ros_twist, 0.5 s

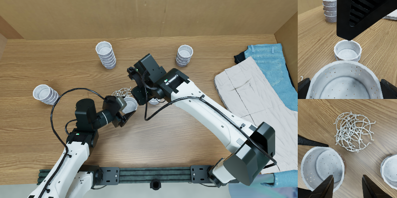R 312 64 191, 18 44 -88, 64 -73 -23, 31. L 279 109 149, 54 -74 -39, -81 -59 1, 75. Camera 75 32 801, 33 -2 -94, -2 -100 1

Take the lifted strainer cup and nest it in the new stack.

right_twist: {linear: {x: -0.010, y: 0.028, z: -0.049}, angular: {x: 0.00, y: 0.00, z: 0.00}}
right_gripper: {position: 0.032}
left_twist: {linear: {x: 0.000, y: 0.000, z: 0.000}, angular: {x: 0.00, y: 0.00, z: 0.00}}
left_gripper: {position: 0.060}
